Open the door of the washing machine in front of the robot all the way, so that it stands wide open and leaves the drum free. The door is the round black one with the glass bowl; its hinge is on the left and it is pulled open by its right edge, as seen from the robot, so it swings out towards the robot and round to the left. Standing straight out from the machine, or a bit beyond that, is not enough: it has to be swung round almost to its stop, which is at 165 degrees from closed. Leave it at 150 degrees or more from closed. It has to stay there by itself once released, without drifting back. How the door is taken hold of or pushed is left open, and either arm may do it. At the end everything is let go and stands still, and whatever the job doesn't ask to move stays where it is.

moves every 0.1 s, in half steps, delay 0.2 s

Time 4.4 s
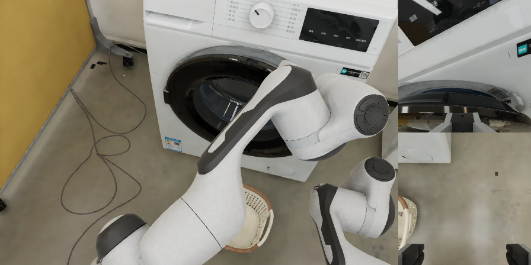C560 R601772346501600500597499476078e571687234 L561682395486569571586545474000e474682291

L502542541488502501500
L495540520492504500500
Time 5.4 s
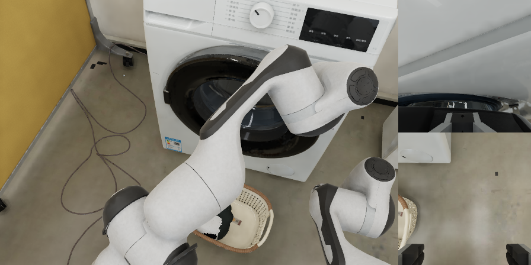C560 R601772346501600500597499476078e571687234 L559691402487577563588538472000e474682297

L439506383485502481500
L421506369482500478500
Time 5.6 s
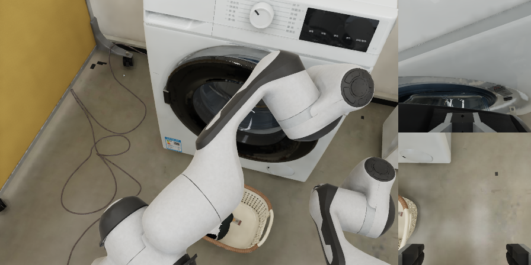C560 R601772346501600500597499476078e571687234 L557691396490580560590533471000e473682291

L404506359478500479500
L387508357477500481500
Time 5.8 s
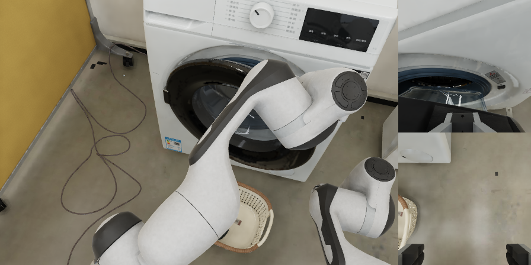C560 R601772346501600500597499476078e571687234 L554691389494583556592527470000e471682283

L375508358475500484500
L365510367476502486500
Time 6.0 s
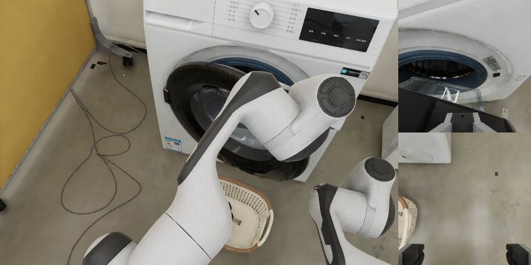C560 R601772346501600500597499476078e571687234 L548690379497586550593520470000e468684274

L359512375476502486500
L354512387478504487500
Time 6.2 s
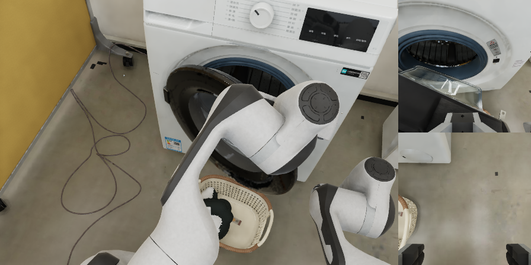C560 R601772346501600500597499476078e571687234 L540689370499589545594516471000e463686266

L352514395480504486500
L348516407482498484500
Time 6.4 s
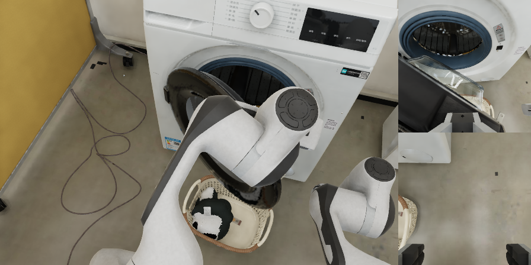C560 R601772346501600500597499476078e571687234 L530689362500592540595512471000e459689259

L346516415483490482500
L343516426484480479500
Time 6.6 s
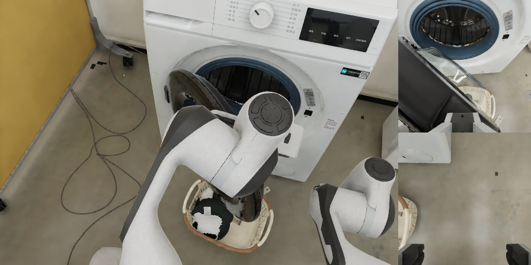C560 R601772346501600500597499476078e571687234 L519688355500594535596510473000e454693253

L343516435486474477500
L342516447487466474500
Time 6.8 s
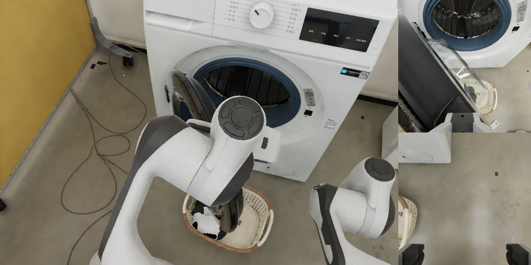C560 R601772346501600500597499476078e571687234 L508688350501595532598506479000e451697248

L343518457487460474500
L342518472490458478500
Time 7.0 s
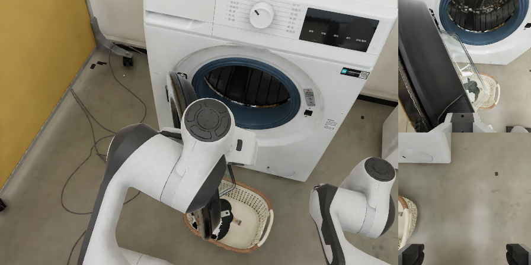C560 R601772346501600500597499476078e571687234 L496687346503596528599501488000e449700244

L341518483491458482500
L340518497492464485500
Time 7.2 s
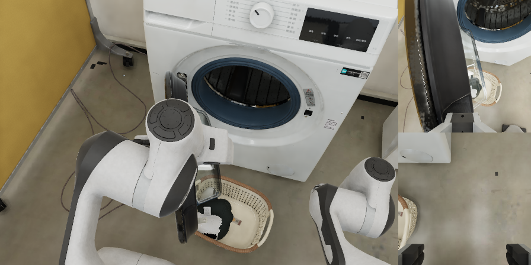C560 R601772346501600500597499476078e571687234 L485687344505597526600495499000e448703240

L340518506493470489500
L342518520494476491500
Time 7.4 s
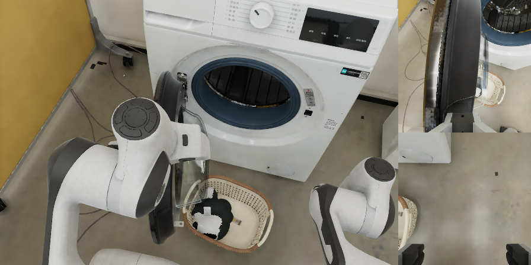C560 R601772346501600500597499476078e571687234 L473687344504597524599493511000e449704239

L344518529494480493500
L348516543497484495500
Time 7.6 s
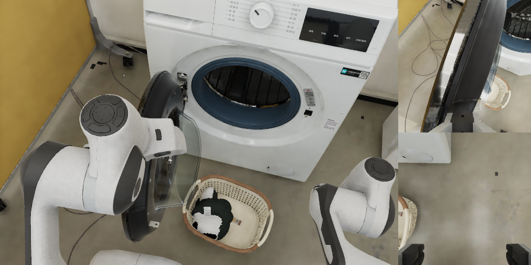C560 R601772346501600500597499476078e571687234 L461687345504597524598491520000e449705239

L351514556497486497500
L356508576501488496500
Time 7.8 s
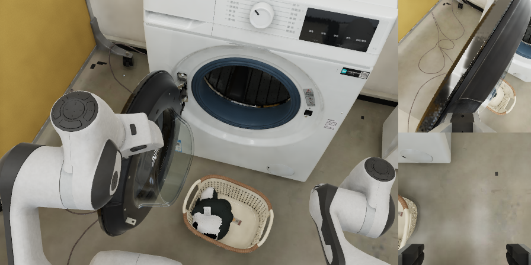C560 R601772346501600500597499476078e571687234 L449688347503597522596491527000e449704239

L360504589503488497500
L364502605505488497500
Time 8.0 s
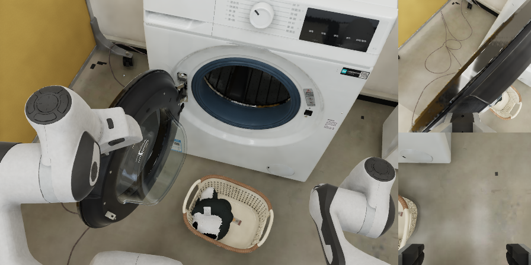C560 R601772346501600500597499476078e571687234 L438689350502598522594490533000e448702242

L368502612505488497500
L374502623507490496500
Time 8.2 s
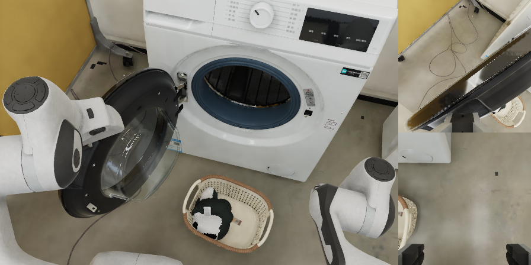C560 R601772346501600500597499476078e571687234 L429689356502597523592489538000e448698246

L378502630507490496500
L387502638509490496500
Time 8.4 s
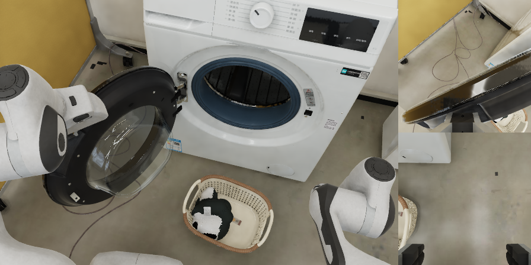C560 R601772346501600500597499476078e571687234 L420689364502597524590488542000e447694251

L394502644511492495500
L409502647513494495500
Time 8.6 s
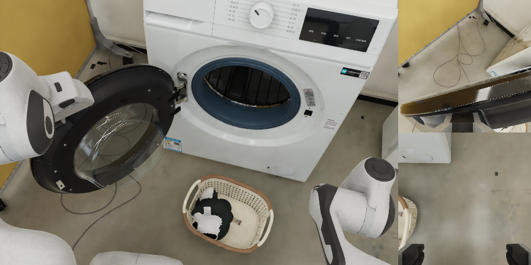C560 R601772346501600500597499476078e571687234 L412689372501597525588487546000e447690258

L424502647514496490500
L442502638514500488500
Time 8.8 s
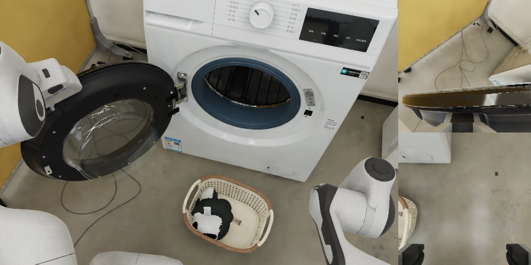C560 R601772346501600500597499476078e571687234 L404689381500596527586486550000e446687266

L453500632514502488500
L462500619514502488500
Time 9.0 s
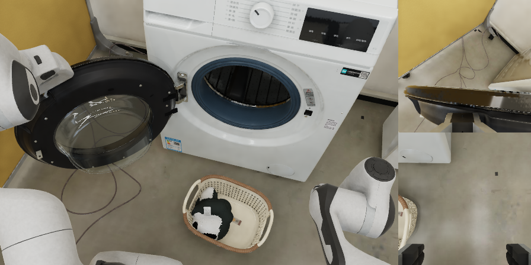C560 R601772346501600500597499476078e571687234 L399690391500596529584484552000e445684274

L470498609512504489500
L477498595512504491500
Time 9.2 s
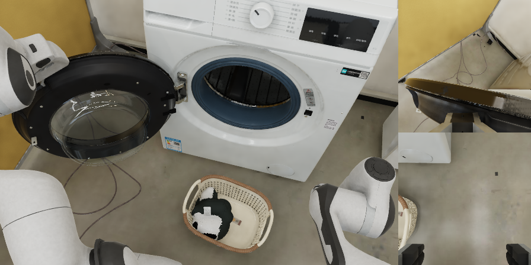C560 R601772346501600500597499476078e571687234 L396690399502595531583481553000e445683282

L482496583512506491500
L484496568511506493500
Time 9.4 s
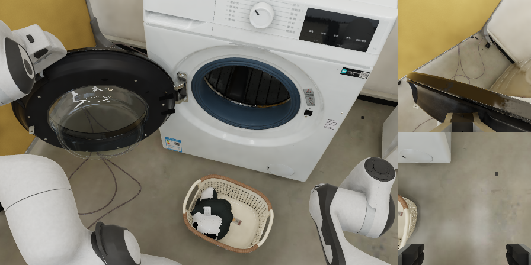C560 R601772346501600500597499476078e571687234 L395690405504595532582479553000e445682288

L487496555511506493500
L489496538511506495500
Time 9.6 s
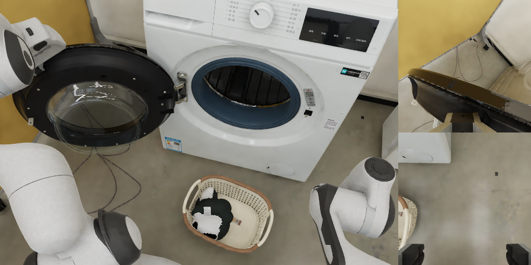C560 R601772346501600500597499476078e571687234 L394690410505594533582477553000e445681293

L492496527509506496500
L494496518509506496500
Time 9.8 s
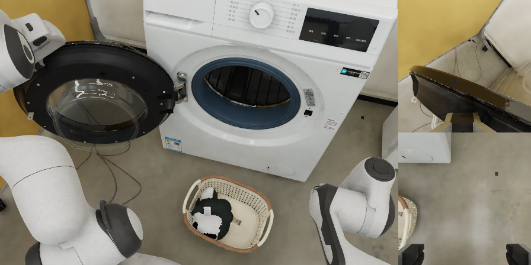C560 R601772346501600500597499476078e571687234 L393690412505594533581477553000e445681295

L495496514509506496500
L497498511509508496500
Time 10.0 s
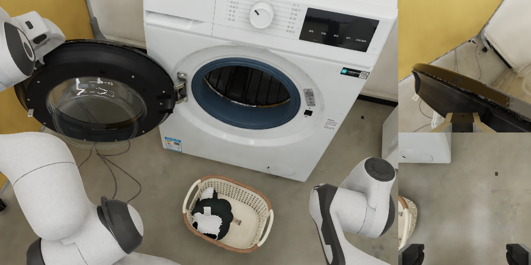C560 R601772346501600500597499476078e571687234 L393690413505594533581477554000e445681297

L497500511509508496500
L497500511507506496500
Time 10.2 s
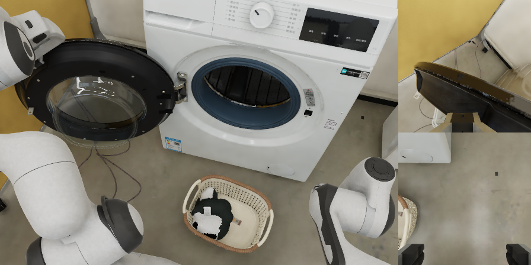C560 R601772346501600500597499476078e571687234 L393690413505594534581476553000e445681297

L498502507506504499500
L499502504
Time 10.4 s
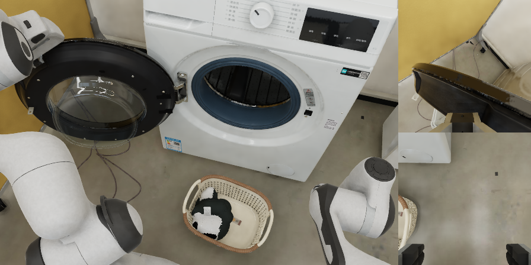C560 R601772346501600500597499476078e571687234 L393690414507593536582474551000e445681297

hold
hold
